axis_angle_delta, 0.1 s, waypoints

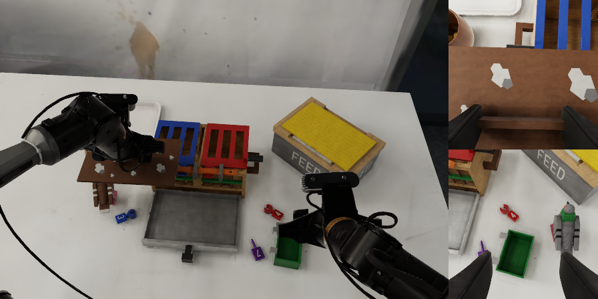R 202 -204 216, 64 10 -76, 15 -99 -1, 55. L 334 167 195, 42 2 -91, 3 -100 -1, 63. Camera -152 -69 821, 63 5 -77, 8 -100 0

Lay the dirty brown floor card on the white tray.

right position: -0.1 -0.1 0.0; rotation: -0.93 -0.27 0.24 0.2; gripper: 5.6
left position: 4.7 3.4 0.0; rotation: -0.13 0.00 -0.99 2.4; gripper: 2.2
